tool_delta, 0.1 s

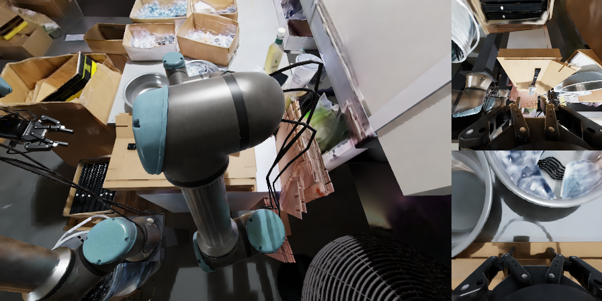R -171 729 543, 0 100 0, 100 0 2, 79. L -577 594 329, 89 45 2, -2 0 100, 50. Camera 754, 2 90 43, 100 -3 0

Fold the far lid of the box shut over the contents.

R477500499500500500501 L500500500500500500499
